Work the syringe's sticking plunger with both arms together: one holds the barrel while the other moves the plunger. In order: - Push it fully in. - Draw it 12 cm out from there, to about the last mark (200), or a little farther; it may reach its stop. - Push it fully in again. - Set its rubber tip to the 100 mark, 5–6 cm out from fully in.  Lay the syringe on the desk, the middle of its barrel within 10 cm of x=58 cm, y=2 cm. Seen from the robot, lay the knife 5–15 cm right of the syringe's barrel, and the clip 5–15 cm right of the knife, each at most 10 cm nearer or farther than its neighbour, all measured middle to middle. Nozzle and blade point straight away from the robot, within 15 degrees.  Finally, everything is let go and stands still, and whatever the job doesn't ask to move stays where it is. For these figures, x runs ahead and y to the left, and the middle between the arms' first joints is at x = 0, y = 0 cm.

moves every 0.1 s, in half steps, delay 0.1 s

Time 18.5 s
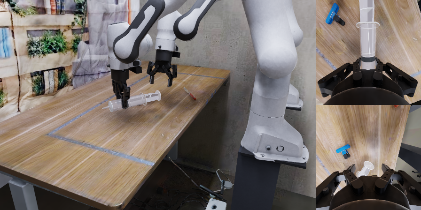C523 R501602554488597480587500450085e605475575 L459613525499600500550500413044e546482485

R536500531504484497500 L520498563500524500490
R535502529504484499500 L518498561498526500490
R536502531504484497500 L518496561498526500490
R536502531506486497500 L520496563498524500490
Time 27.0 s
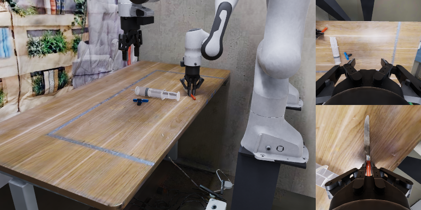C523 R543628594499600501599501516012e608474584 L471563520499600500458499409085e577467473

L502490488
L502490488
L502490488
L503494494
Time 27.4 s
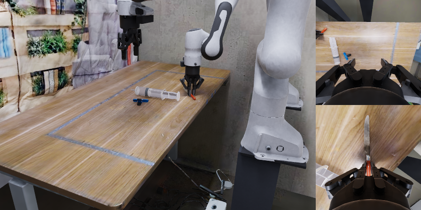C523 R543628594499600501599501516012e608474584 L471562517499600500458499409085e578467472

L504496501
L504500502
hold
hold
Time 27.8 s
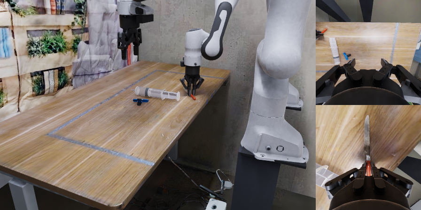C523 R543628594499600501599501516012e608473584 L471561517499600500458500409085e578467472

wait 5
R498478502500496500490
R494454503500492500490
R470446514500478500490
R453456522500466500490
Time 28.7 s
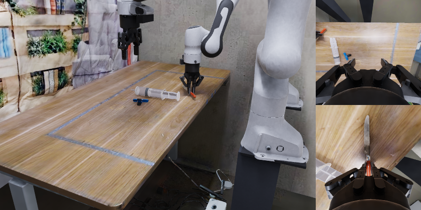C523 R542623594499600501598501522012e611472584 L471561517499600500458500409085e578467472

R440486527500464500490
R442498525500464500490
R445500521500462500490
R445496523500462500490
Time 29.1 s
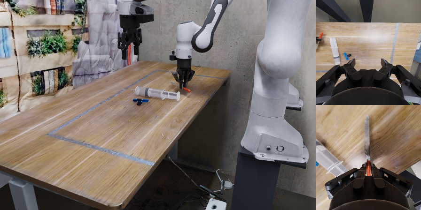C523 R531620599499600501588501547012e609473585 L471561517499600500458500409085e578467472

R443494523500462500490
R443496523500462500490
R443498523498462500490
R443498523498462500490
